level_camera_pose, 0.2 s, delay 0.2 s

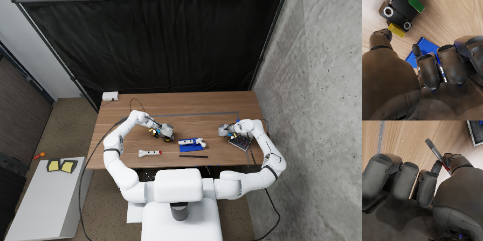R 328 1302 706, 36 84 41, 89 -18 -42, 5, tips -55 -157 227, -54 -168 228, -30 -144 134, -9 -147 131, 10 -154 122. L -118 1315 689, -1 97 25, 100 0 6, 43, tips -65 141 225, -63 196 226, -30 153 127, -9 155 123, 10 161 115. Camera 1392, -1 84 54, 100 1 0
R582825426536584541589482458005t500500500i500500500m500500500r500500500l500500500 L471829422499597525600500506043t500500500i500500500m500500500r500500500l500500500

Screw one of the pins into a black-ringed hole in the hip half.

R566821424540574554591475467002i500499500 L471821421495598521597500523045
